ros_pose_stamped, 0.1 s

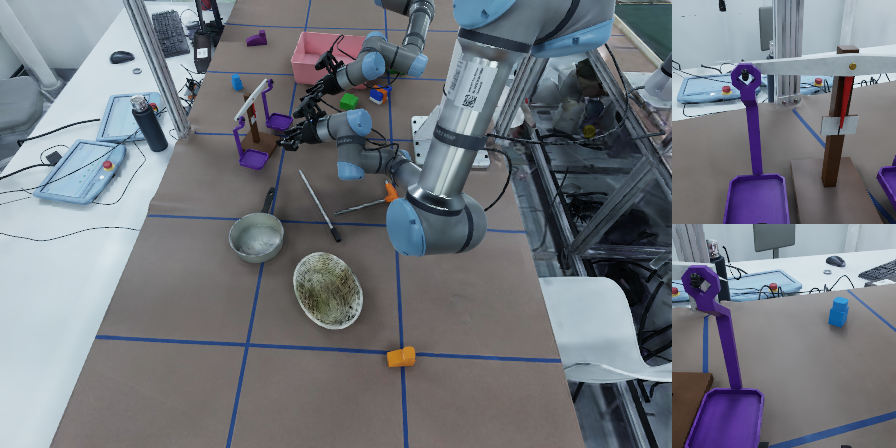R 526 -96 118, 77 -25 -58, -31 -95 -1, 52. L 577 153 134, 80 -33 -51, -38 -93 0, 49. Camera 366 1136 1015, 2 -59 -81, -100 -4 0
right_pose: {position: {x: 0.5256, y: -0.0959, z: 0.1175}, orientation: {x: 0.879, y: -0.139, z: 0.451, w: 0.068}}
right_gripper: {position: 0.0518}
left_pose: {position: {x: 0.5770, y: 0.1526, z: 0.1344}, orientation: {x: 0.853, y: -0.167, z: 0.486, w: 0.096}}
left_gripper: {position: 0.0488}

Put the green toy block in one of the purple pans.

right_pose: {position: {x: 0.4346, y: -0.1448, z: 0.1052}, orientation: {x: 0.896, y: -0.148, z: 0.414, w: 0.069}}
right_gripper: {position: 0.0683}
left_pose: {position: {x: 0.4751, y: 0.1480, z: 0.1405}, orientation: {x: 0.847, y: -0.204, z: 0.477, w: 0.114}}
left_gripper: {position: 0.0616}
